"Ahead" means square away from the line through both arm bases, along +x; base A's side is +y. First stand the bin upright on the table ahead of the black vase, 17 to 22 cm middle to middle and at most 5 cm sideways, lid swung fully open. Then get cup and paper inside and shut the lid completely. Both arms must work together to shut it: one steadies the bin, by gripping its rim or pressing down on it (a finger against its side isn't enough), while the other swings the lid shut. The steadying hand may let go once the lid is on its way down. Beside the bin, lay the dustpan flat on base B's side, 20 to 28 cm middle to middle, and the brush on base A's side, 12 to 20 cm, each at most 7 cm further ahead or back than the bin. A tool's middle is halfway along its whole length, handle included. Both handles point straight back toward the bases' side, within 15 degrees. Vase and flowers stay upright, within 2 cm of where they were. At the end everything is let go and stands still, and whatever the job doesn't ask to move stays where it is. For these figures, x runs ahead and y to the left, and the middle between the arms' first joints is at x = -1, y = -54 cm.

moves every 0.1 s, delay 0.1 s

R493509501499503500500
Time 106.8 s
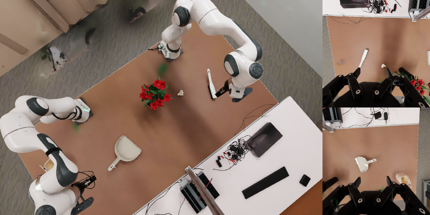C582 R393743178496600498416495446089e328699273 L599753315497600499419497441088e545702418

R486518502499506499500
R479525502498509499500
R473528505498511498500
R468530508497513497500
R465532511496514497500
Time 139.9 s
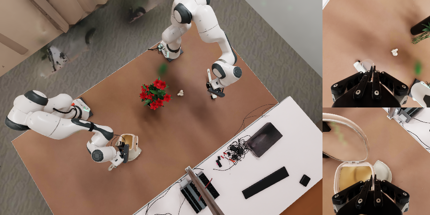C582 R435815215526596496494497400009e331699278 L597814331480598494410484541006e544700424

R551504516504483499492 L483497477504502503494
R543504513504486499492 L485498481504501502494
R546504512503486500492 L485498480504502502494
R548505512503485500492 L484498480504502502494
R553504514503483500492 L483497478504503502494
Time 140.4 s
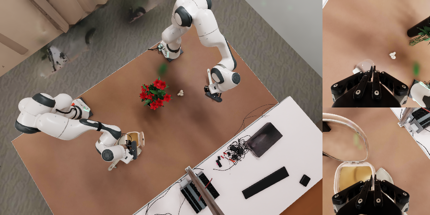C582 R449816219526597500511497401009e341702275 L592814323478597496413482545006e546702419

R545504512504486499492 L486497482504502501494
R546505511504486499492 L486498481504502501494
R548505511504485499492 L485498480504502501494
R553504512504483499492 L484497478505502501494
R545503511504486499492 L487497482505501501494
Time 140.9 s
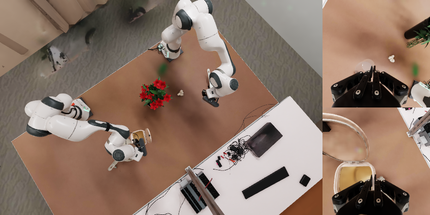C582 R463817222525597505528497404009e350707271 L586813315476597497416481551006e547703415

R547504510504485500492 L487497481505502501494
R549505510503484500492 L488498480505502501494
R553505511503483500492 L486498478505503500494
R545505508503486500492 L489498483505502500494
R543506507502486500492 L486498478505503500494
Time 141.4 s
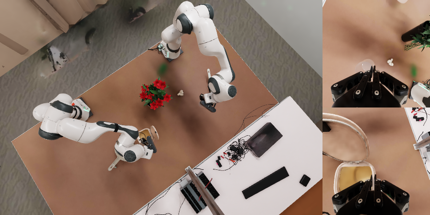C582 R478817226524597510544499410009e360713267 L580812307473596499420478555006e549706409

R541506506502486500492 L483497473505505500494
R532504505502489500492 L487498478505503499494
R534504506502488500492 L485498473506504499494
R536504506501487500492 L484498471506505498494
R530504506501489500492 L490499478506504498494
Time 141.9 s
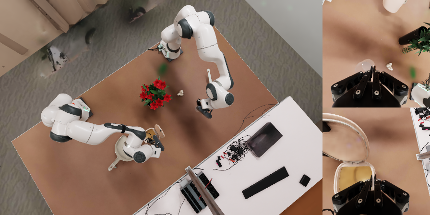C582 R490818227522596514554499416009e369721263 L573811297470595502424476561006e551710402

R532506509501490500492 L489499474506505497494
R533508512502489500492 L488499471507505497494
R526507511502491500492 L493499478506504496494
R529507512502490500492 L492499474506505495494
R530508512502490500492 L490500471506506495494
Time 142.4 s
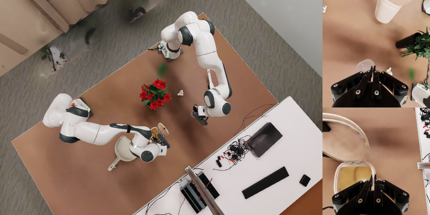C582 R499820230521597516562499422009e376730261 L564810285467594505431472567006e553717393

R525507511502491500492 L494500478507504494494
R529512518502491500492 L500501486506502494494
R531516525501491500492 L507502495506500494494
R530517527501492500492 L511502502505499493494
R527519531502493500492 L512500505505499493494
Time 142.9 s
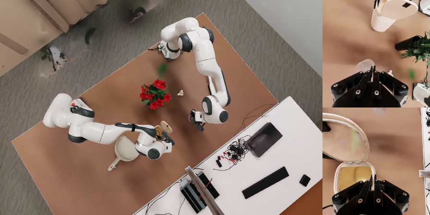C582 R508823236519597517569499427009e382739262 L560810278466594508435471570006e553722386

R523520531502495500492 L511500506505499493494
R518518529502497500492 L510499506505499493494
R513513521 L510500507505499493494
R511510518 L510501507505499493494
R511508516 L510501507505499493494
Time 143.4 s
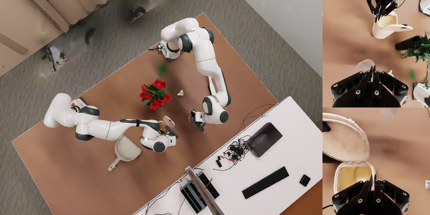C582 R513829244518597518572500430009e387745264 L560810277466594508435471570006e553723386

R511508516 L510501507505499493494
R511509516 L510501507505499493494
R511509515 L508500505504499494494
R511509514 L504500502503499496494
R510508513 L502501500
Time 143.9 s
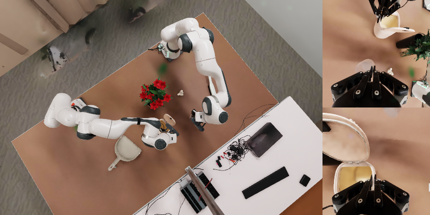C582 R514831248517597518572500430009e388746265 L562810279471595511433472568006e553723386

R510508513 L501502500
R510507511 L502502500
R509505509 L502502500
R508504507 L502501500
R508503506 L502501501
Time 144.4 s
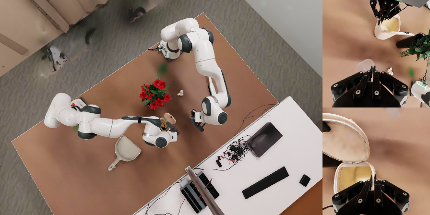C582 R515833250517597518572500430009e389747266 L562810279471595511432472568006e553723386

R507503505 L502501501
R507503506 L502501501
R507503506 L502501501
R507503506 L502501501
R507503506 L502501501
R507503506
R506503506
R506503505
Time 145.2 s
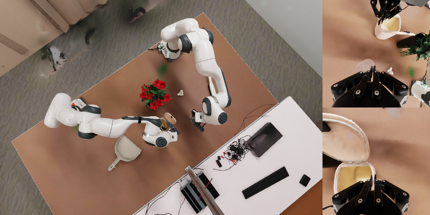C582 R516833251518597519572500430009e389748266 L563810279472595512432472568006e553723386

R504503503
R503501501
R502500501
R502500501
R501500502
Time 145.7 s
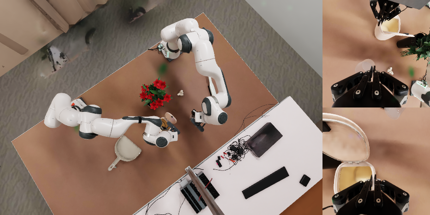C582 R516833252518596519571500430009e389749266 L562810279472595512432472568006e553723385

R501500502
R501501502
R501501502
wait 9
R498505505
R497509511
R496509511
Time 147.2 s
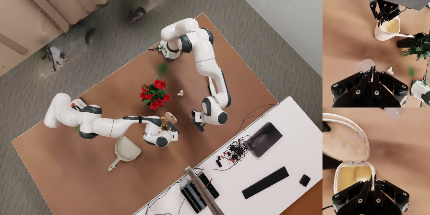C582 R517834252519596520571500430009e389749266 L562810279472595512432472568006e553723385

R494512513
R492512513
R491511512
R491510510
R490509508
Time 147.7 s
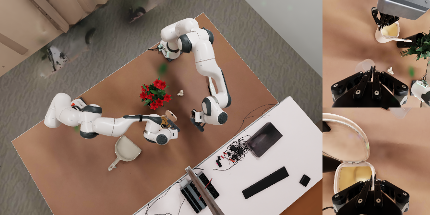C582 R518838257519596520571500430009e390750267 L563810279472595512432472568006e553723385

R491507505
R491507504
R491507504
R491506504
R492504503
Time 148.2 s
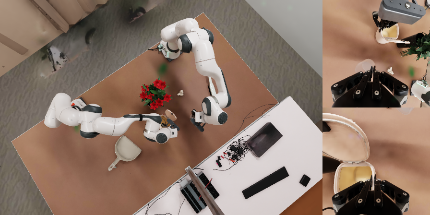C582 R517841258519596520571500430009e390750267 L563810279472595512432472568006e553723385

R492502503
R492502503
R492502503
R492502503
R492502503
R492502502
R492502502
R492503502
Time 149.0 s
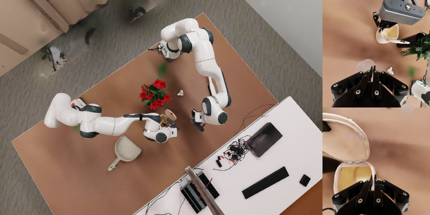C582 R517841259520596519571499430009e390749267 L563810279472595512432472568006e553723385

R492503501
R493503501
R493503501
R493503500
R493503500
R493503500
R493503500
R493503500
R493503500
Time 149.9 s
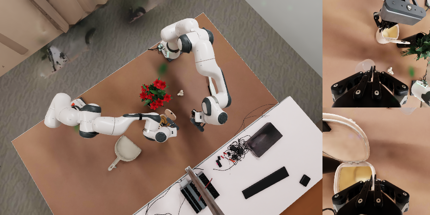C582 R517841259520596519571499430009e389748268 L563810279472595512432472568006e553723385

R494503500
R495502500
R496502499
R496502499
R496502499
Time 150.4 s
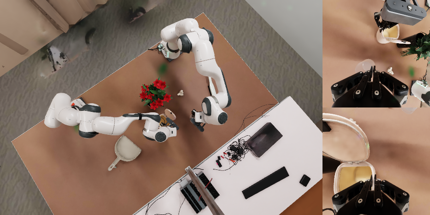C582 R516841259520596519571500430009e389747268 L563810279472595512432472568006e553723385

R496502499
R496502499
R497502499
R497502498
R497502498
R497502498
R497502498
R497502499500499501528
R497502499500499501528
R497502499500499501528
R500500498500500500517
R503497498
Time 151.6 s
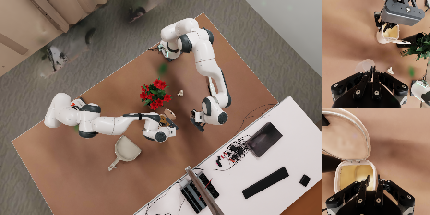C582 R514843259518596520572501430034e389747268 L563810279472595512432472568006e553723385

R504495498
R504495499
R504495499
R504495499
R504495499
R504495499
R504496499
R504497500
R503498500
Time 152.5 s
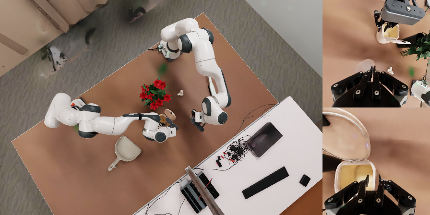C582 R514842259518596519571501430036e389746268 L563810279472595512432472568006e553723385

R500485497
R498471494
R496467494
R492463493 L488500489498500500494
R489463493 L477499479496500500494
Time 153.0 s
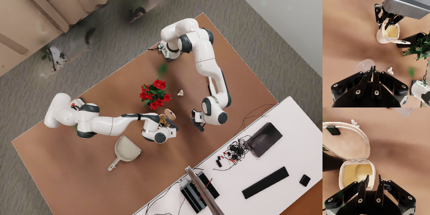C582 R514835257519596519571500430036e387744267 L563810279472595512432472568006e553723385

R487465494 L467499469495499499494
R477471491502499500500 L461499463494499499494
R468476489504499499500 L459499459494498499494
R460480488505499498500 L460498457494498499494
R455484488506498497500 L463498457494497499494
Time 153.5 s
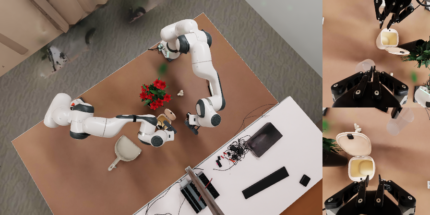C582 R508823252518597518570500429036e381735266 L551810271472596507433476570006e550724383

R453487488505498496500 L465498458494497499494
R452489489505498496500 L466498458494497499494
R463493495504498496500 L475499466495497499494
R464493495504498496500 L474499470496497499494
R464492494504498495500 L472499473497498499494
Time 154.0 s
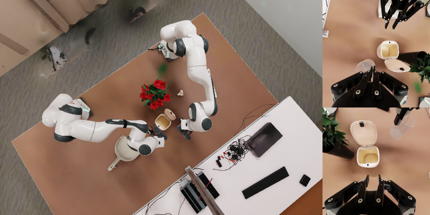C582 R492819245519595523570503429036e369722263 L538809260472596500433480571006e546728379

R461491491504498495500 L467499473497498499494
R469492493504498495500 L472499476498498498494
R468491491503498495500 L471500483499498498494
R467490491504498494500 L470501489501498498494
R464490489504498494500 L468502494
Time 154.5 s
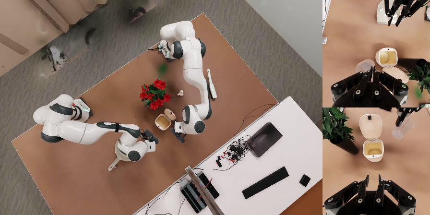C582 R478816240520594527570505429036e359714264 L528810256472596499433481571006e543731376

R471491491503499495500 L474501495502498498494
R483493496501499495500 L471502504504499499494
R495495503501498496500 L468503513506499499494
R504496507501498496500 L474502513506499499494
R508497506501498496500 L472503517507499499494
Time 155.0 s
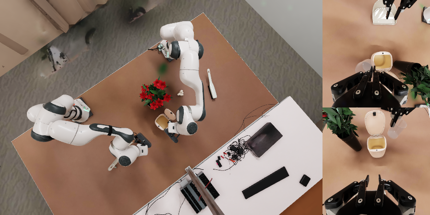C582 R467815236522593529570506429036e352709265 L517811258471596503433478571006e539732375

R508498504501498496500 L472504520507499499494
R508498502501499495500 L475504520507499499494
R508497502501499495500 L477504520505499498494
R508497502501499496500 L480502519504499498494
R508497501500498496500 L483500518503499498494
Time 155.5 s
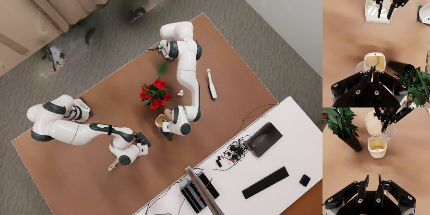C582 R467815237522593529570506429036e352709265 L508813263470595510434472570006e537731375

R508497501500498496500 L487498516502499498494
R508497501500498496500 L490496515501498498494
R508497501500498496500 L491495514500498498494
R508497501500498496500 L491496513499498498494
R507497501501499496500 L490496512499498498494
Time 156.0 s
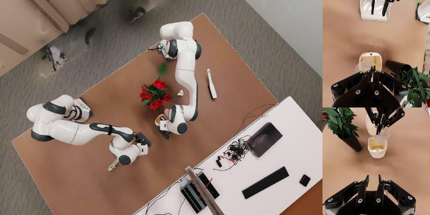C582 R468815237522593529571505430036e352709265 L504815267471595513435470570006e536730376

R504498501 L489496512499497498494
L490496511500497498494
L493496509500497498494
L495495506
L496495504
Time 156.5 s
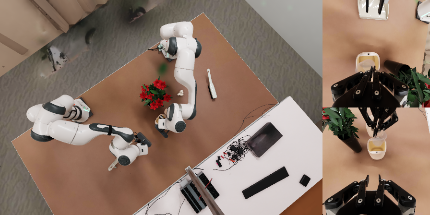C582 R469814237525592530571504430036e352709265 L502816270471595513434470569006e536728377

L496494503
L496494503
L496494503
L496494503
L496494503
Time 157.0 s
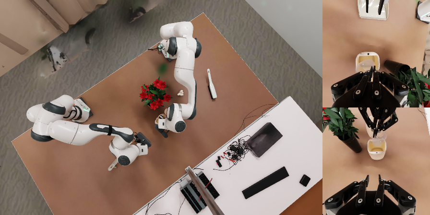C582 R469814237525592530571504430036e352709265 L502816270471595513434470569006e535727378

L497495504
L498497503
L500499503
hold
L501501500
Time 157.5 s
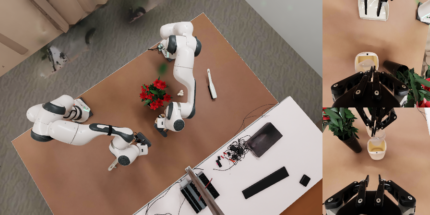C582 R469814237525592530571504430036e352709265 L501814271472595512433472568006e535726379

L502501499
L502501499
L502501499
L502501499
L502501499
L502501499
L502501499
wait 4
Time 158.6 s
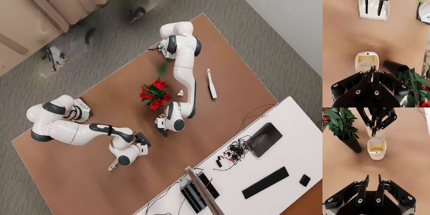C582 R469814237525592530571504430036e352709265 L501814271472595512432472568006e535726379

hold
L498509502
L497518504
L496528505
L496533506
L497537504
L498539502
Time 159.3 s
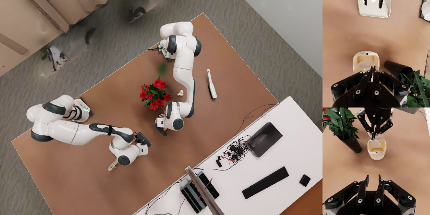C582 R469814237525592530571504430036e352709265 L500821272473595512432472568006e535726379

L498540499
L498542497
L498540496499503501494
L499537496499503501494
L499527496499503501494
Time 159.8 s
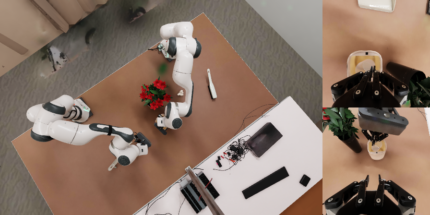C582 R469814237525592530571504430036e352709265 L500835274472595512431472567006e535728377

L499522496499503501494
L499518495499503501494
L499517495499503500494
L500516495
L500516495
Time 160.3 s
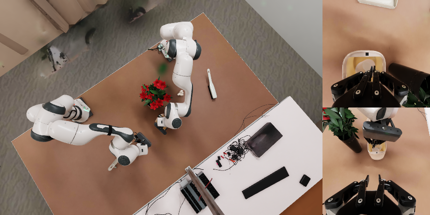C582 R469814237525592530571504430036e352709265 L500841274472595511431472567006e536730375

L500516495
L500516495500503500494
L500517495500503500494
L500514495500503500494
L500511494499503500494
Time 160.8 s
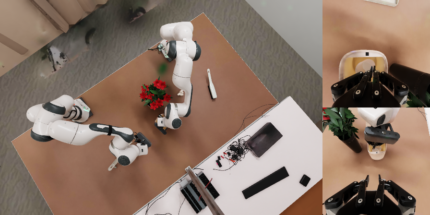C582 R469814237525592530571504430036e352709265 L500845274472595512431471567006e536732374

L500508494499503500494
L500506494499503500494
L500506494499503500494
L500506494499503500494
L500506495499503500494
L500506495499503500494
L500506495499503500494
L500506495500503500494
L500506495500503500494
L500506495
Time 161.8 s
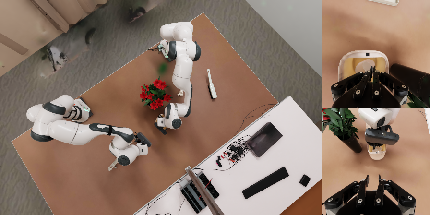C582 R469814237525592530571504430036e352709265 L500846274472595511432472567006e536732374

L500505495
L500504495
L499503494
L499502494
L499501494
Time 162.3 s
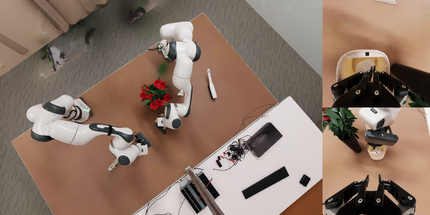C582 R469814237525592530571504430036e352709265 L500847274472595512432472568006e536733374

L499501494
L499501494
L499501494
L499501494
L499501494
L499501496
L499501498
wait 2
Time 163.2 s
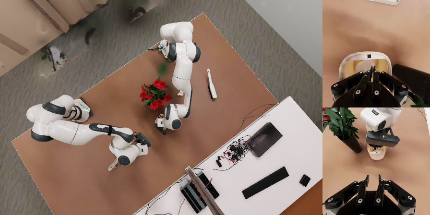C582 R469814237525592530571504430036e352709265 L500848272472595511433472569006e536734373

L499499502
L499499502
L499499502
L500499502
L500499502
L500499502
L500499502
hold
L500500501500500500514
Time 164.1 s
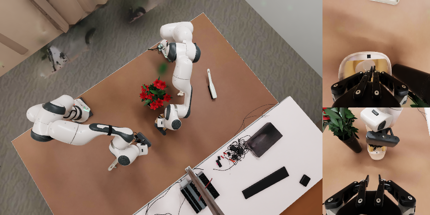C582 R469814237525592530571504430036e352709265 L500847272472595512433472569006e536734373

L500500501500500500511
L500500501500500500511
hold
hold
hold
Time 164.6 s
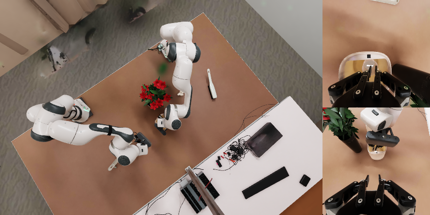C582 R469814237525592530571504430036e352709265 L500847272472595512433472569016e536734373

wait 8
L502484499
L504469497
L506454495
L508443495
L513434497500496503500
L517430500501493506500
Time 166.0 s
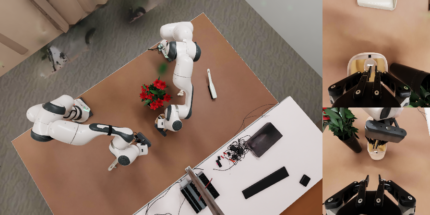C582 R469814237525592530571504430036e352709265 L501837270472595512434472569016e536732374

L522427503502489512500
L524424505502485518500
L527426508501483521500
L530428511501483522500
L531445518500487518500
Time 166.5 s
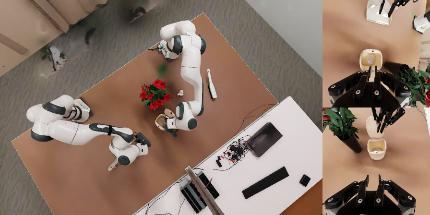C582 R469814237525592530571504430036e352709265 L512812269458590508429462559016e543725381

L531461525500490514500
L524476527499493511500
L522486531499495509500
L524490533499496508500
L522492532499496507500
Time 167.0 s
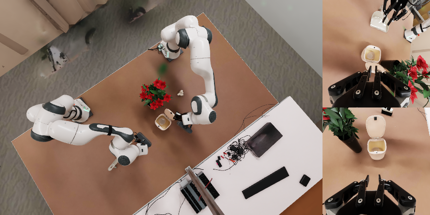C582 R469814237525592530571504430036e352709265 L527801275446584503429453552016e550719389

L525492534499496506500
L527493535499496506500
L525493533499496505500
L526495535498496504500
L526497537498496503500
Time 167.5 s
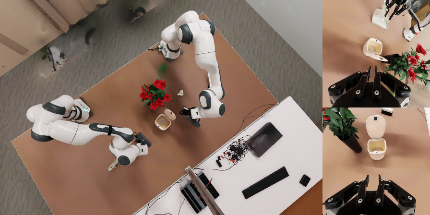C582 R469814237525592530571504430036e352709265 L541802285444582502429450550016e553714397

L523499538498496502500
L520503541498496500500
L517507542497496497500
L515511543497496495500
L510514541496496493500
